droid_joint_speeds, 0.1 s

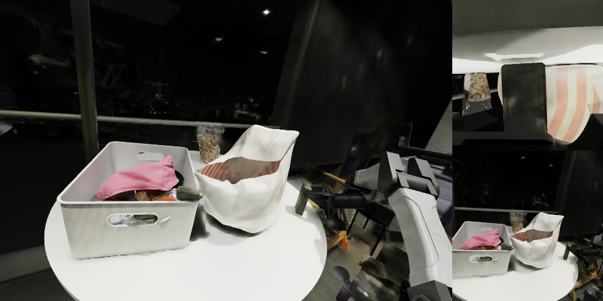R joints -56 153 118 -79 -70 69, 392 -265 106, 70 64 -32, -66 75 6, 48. Camera 88 404 415, 76 -58 -30, -55 -81 18

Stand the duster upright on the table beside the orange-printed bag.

[0.00, 0.03, 0.02, -0.01, 0.01, -0.01, 0.93]
